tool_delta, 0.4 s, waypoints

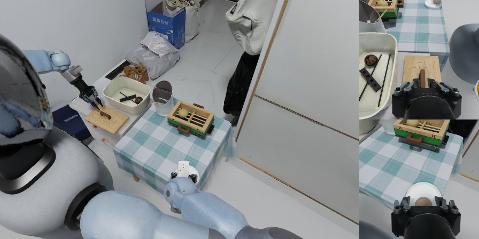R 18 920 421, 6 82 57, 100 0 -10, 64. L -436 895 803, 50 82 -28, -49 0 -87, 24. Camera 1001, 0 78 62, 100 0 0

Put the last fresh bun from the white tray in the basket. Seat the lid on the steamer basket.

R474503489498500502501 L500500500500500500501
